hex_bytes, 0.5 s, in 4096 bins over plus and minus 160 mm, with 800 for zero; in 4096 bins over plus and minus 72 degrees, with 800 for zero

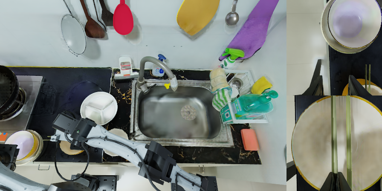R -275 723 121, -41 91 -1, 1 1 100, 6. L -467 622 35, -29 95 11, 4 -10 99, 31. Camera 1003, 1 90 43, 100 -1 0

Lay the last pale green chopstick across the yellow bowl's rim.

7857F98BA7F97FF80BFFF800800800800800800AE7
